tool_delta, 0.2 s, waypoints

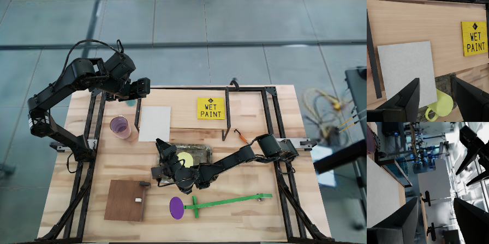R -101 793 281, -57 -4 82, 14 -99 5, 34. L -168 708 434, 45 86 22, 89 -44 -11, 32. Camera 1038, -1 91 42, 100 1 0

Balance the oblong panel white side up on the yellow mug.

R500497501500500499501 L500500500500500500499
